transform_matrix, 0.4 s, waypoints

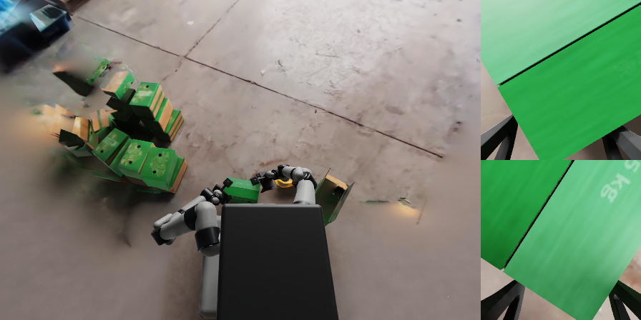R 399 -67 93, -17 39 -90, 92 39 0, 72. L 341 146 98, 35 -29 -89, -64 -77 0, 72. Camera -157 31 1484, 47 2 -88, 2 -100 -1
right matrix: -0.350 0.921 -0.171 0.399 0.832 0.390 0.394 -0.067 0.430 -0.004 -0.903 0.093; gripper: 0.072
left matrix: 0.687 -0.637 0.350 0.341 -0.568 -0.771 -0.288 0.146 0.453 -0.001 -0.891 0.098; gripper: 0.072

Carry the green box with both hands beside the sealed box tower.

right matrix: -0.350 0.921 -0.170 0.400 0.832 0.389 0.395 -0.066 0.430 -0.003 -0.903 0.091; gripper: 0.068
left matrix: 0.690 -0.639 0.340 0.337 -0.574 -0.769 -0.282 0.146 0.442 -0.001 -0.897 0.090; gripper: 0.067
